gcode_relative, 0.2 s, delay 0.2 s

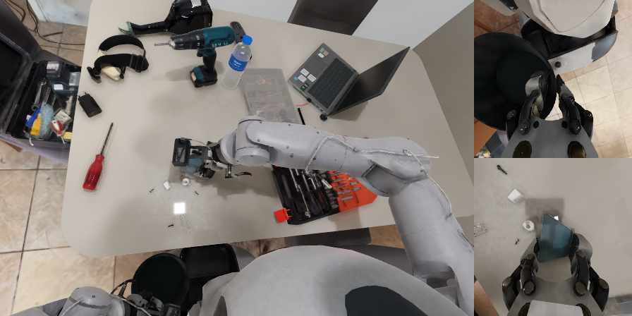R 371 112 25, 5 42 -90, 99 -11 0, 61. L -24 232 -68, -21 -48 -85, -93 36 2, 10. Camera 162 191 705, 31 -28 -91, -8 -96 27

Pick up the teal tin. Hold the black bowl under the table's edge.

T1 G91 G1 X0.0 Y0.0 Z0.0 A0.0 B0.0 C0.0 S19.5
T2 G91 G1 X8.1 Y-5.8 Z-0.1 A-0.1 B-0.1 C0.0 S0.0
